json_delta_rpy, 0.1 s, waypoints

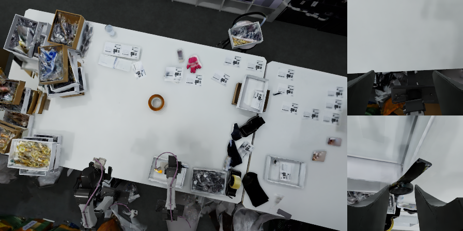R 362 -223 87, -2 -17 -99, 98 20 -5, 37. L 280 272 307, 48 -2 -88, -2 -100 1, 87. Camera 658 -103 1503, 5 2 -100, 23 -97 0

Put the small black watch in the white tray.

{"right": {"position": {"x": -71.7, "y": 31.0, "z": -2.1}, "rotation": {"roll": 1.8, "pitch": -3.1, "yaw": -2.4}, "grip": 0.00}, "left": {"position": {"x": 0.0, "y": 0.1, "z": 0.2}, "rotation": {"roll": 0.0, "pitch": -0.1, "yaw": 0.0}}}
